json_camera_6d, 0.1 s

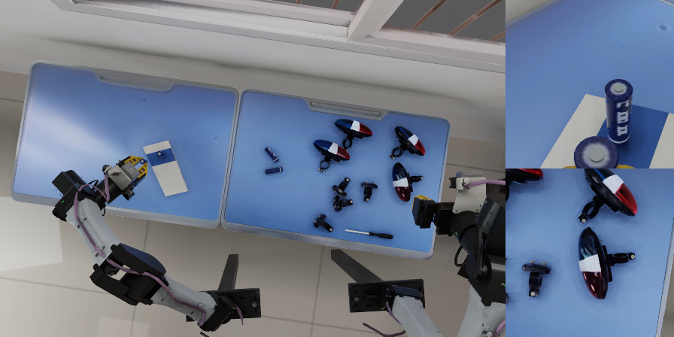R 408 66 912, -1 -45 89, 100 -4 -1, 94. L -296 -13 1144, 66 -62 42, 67 74 4, 13. Camera 1217, 0 -4 -100
{"right": {"position": [0.408, 0.066, 0.912], "rotation": [-0.038, -0.891, -0.452, 0.999, -0.038, -0.009], "gripper": 0.094}, "left": {"position": [-0.296, -0.013, 1.144], "rotation": [0.342, -0.255, -0.905, 0.668, 0.743, 0.043], "gripper": 0.013}}

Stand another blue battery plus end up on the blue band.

{"right": {"position": [0.408, 0.066, 0.912], "rotation": [-0.038, -0.891, -0.452, 0.999, -0.038, -0.008], "gripper": 0.094}, "left": {"position": [-0.290, -0.012, 1.134], "rotation": [0.269, -0.264, -0.926, 0.684, 0.729, -0.009], "gripper": 0.000}}
